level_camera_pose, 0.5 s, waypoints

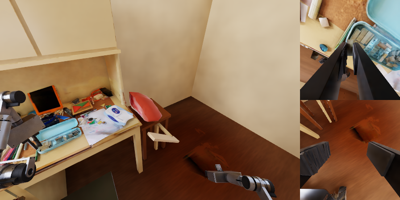R 396 813 364, -1 86 51, 100 1 0, 72. L -599 560 391, 0 100 0, 39 0 92, 11. Base. Camera 627, 0 57 82, 100 0 0
R599703341499586551600501500072 L350640348500600500539500592011 B500500500

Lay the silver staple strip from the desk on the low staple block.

L352638351500600500558500582008
